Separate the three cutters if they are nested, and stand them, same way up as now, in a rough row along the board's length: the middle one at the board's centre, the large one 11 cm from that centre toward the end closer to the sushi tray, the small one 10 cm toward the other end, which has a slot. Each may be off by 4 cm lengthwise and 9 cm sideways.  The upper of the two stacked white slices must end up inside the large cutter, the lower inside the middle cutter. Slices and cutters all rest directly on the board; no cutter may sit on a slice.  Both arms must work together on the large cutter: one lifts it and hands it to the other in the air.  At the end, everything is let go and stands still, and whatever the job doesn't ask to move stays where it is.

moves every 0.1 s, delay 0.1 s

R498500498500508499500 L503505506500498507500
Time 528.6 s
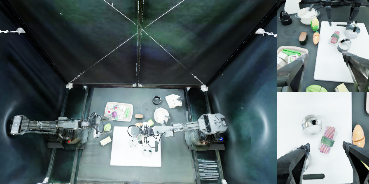C565 R510785300454589501506502600062 L465765310592538508510498400063

R495499496500516499500 L507511512501497513500
R492497493500519499500 L510511519501496518500
R488494491501519500500 L512509523501494519500
R487493493501519500500 L512509523500494519500
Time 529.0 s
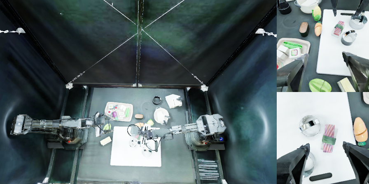C565 R510786298459591511529502596062 L467772314581557511513501401063

R487493494501519500500 L511510522500495519500
R487493494501520500500 L511509523499496519500
R488492493501520500500 L512508524499496519500
R488491493500520500500 L512509524498496519500
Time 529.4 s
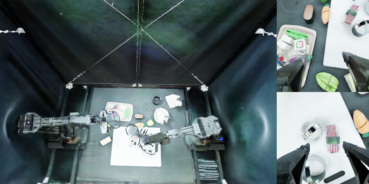C565 R508786297464591520550501586062 L469777319565574513516503401063

R488492493500520500500 L512508523498496519500
R487492493500521500500 L511509524497497519500
R488491493500521501500 L512508524497497519500
R488491493500520501500 L512508526496497518500
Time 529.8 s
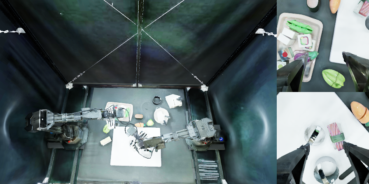C565 R506786294473592528572500570062 L473783326543590511518504402063

R489491493500520501500 L512507525496497518500
R489491493499521501500 L512507526495497518500
R489490494499520501500 L512507526495498518500
R491490495499513501500 L509501519497498511500
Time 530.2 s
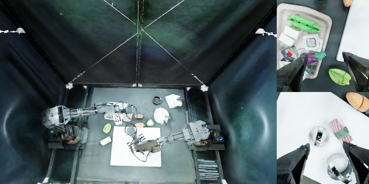C565 R504786291484593533589499546062 L477790334515599505519502402063

R492491495500511501500 L508499517498498508500
R492492495500511502500 L508498516498499508500
R493492495499511502500 L508499517497499508500
R494492495499509502500 L506497516497498506500
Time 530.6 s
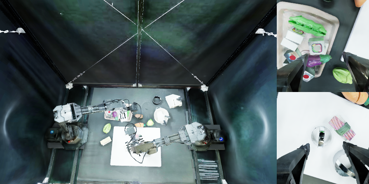C565 R503786290489593535594498533062 L479794338502600500519500402063

R495495497500505502500 L504496512
R496498499500503502500 L502496508
R496500498 L501496505
R496500498 L501497505502500497500
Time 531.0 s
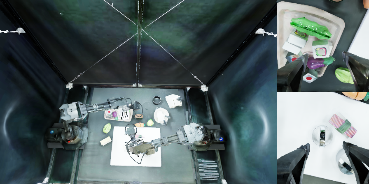C565 R502787289491593535596498529062 L479796339497600498520499402063

R497502499 L499499504
R498501499 L498498503
L498495503
R500497500 L499493503
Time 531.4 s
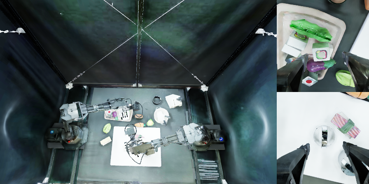C565 R502788289490593534596500529062 L479798339498600499520499402063

R500497500 L500492503
R500496500 L499492504
R500496500 L500493503
R500496500 L499493503
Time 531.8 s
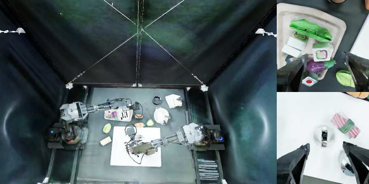C565 R502789289490593534596500528062 L479798339498600499520499402063

R499496500 L500493502
R500497501 L500495501
R500497500
R499496500
